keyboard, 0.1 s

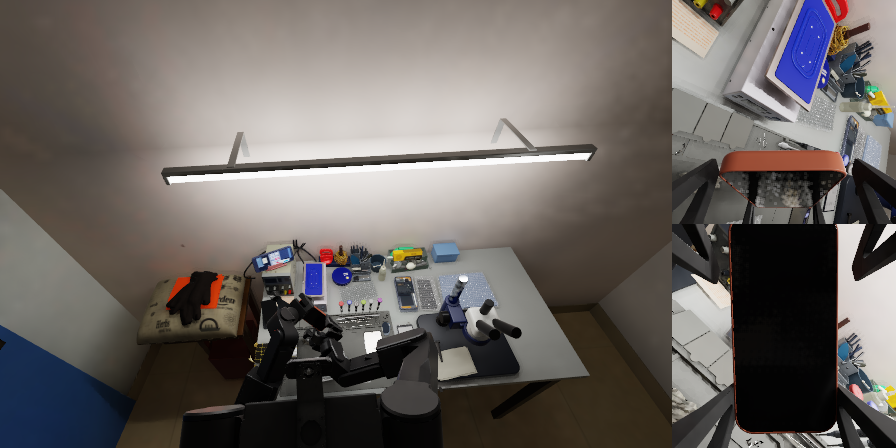R -71 1084 529, -25 24 94, 66 -67 35, 70. L -141 1033 564, 34 67 65, 65 -67 36, 99. Camera 1196, -1 72 70, 100 2 0

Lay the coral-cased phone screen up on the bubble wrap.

R> x40 L> a1 r3 s1
